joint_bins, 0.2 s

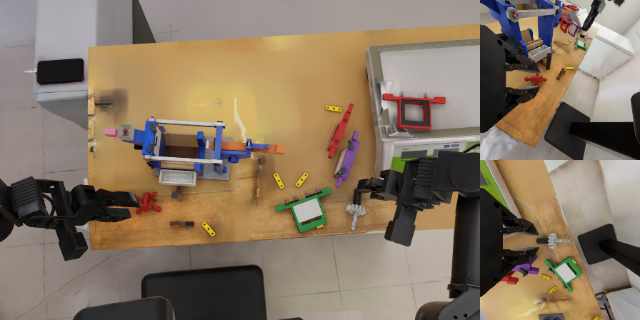R joints 36 -96 -36 -70 35 -84 37, 332 -515 61, 9 20 -98, 35 91 22, 32. L joints -98 72 -108 -128 8 -12 -48, 324 79 78, 0 -61 -79, -50 69 -53, 37. Camera 206 -187 1113, 21 -1 -98, -6 -100 0

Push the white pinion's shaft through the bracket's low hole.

133 130 128 121 139 137 117 82 128 128 128 128 128 128 128 92
